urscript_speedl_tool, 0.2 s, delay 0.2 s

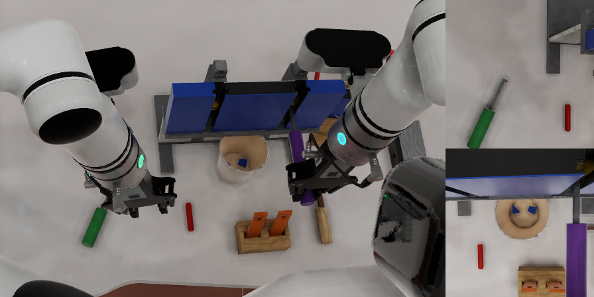R 239 701 254, -5 100 -7, 99 6 11, 17. L 36 727 231, 26 97 3, 96 -26 13, 30. Camera 860, 17 90 40, 98 -18 0

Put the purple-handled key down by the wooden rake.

speedl(in_tool([0.000, 0.001, 0.001, -0.45, 0.00, 0.05]), a=5) # right
rq_move(255) # right
speedl(in_tool([0.000, 0.000, 0.000, 0.00, 0.00, 0.00]), a=5) # left
rq_move(125) # left
